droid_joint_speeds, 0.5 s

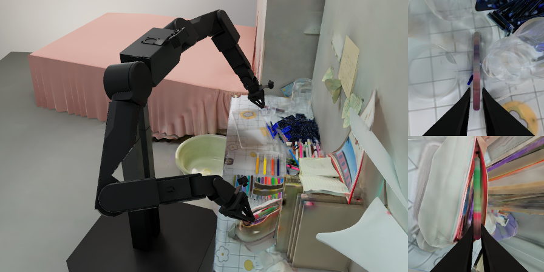R joints -15 47 39 -104 4 15 45, 550 -263 96, 76 4 -65, 63 -32 71, 12. L joints 39 -80 -97 72 95 -5 -2, 404 601 22, 50 4 -87, 7 -100 0, 20. Torso joints 60. Base. Camera 718 -1202 1067, -27 78 -56, 94 33 0

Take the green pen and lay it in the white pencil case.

[0.00, 0.00, 0.00, 0.00, 0.00, 0.00, -0.01, 0.73, -0.01, 0.03, -0.01, -0.04, 0.00, -0.02, 0.01, 1.00, 0.000, 0.000, 0.000, 0.000]
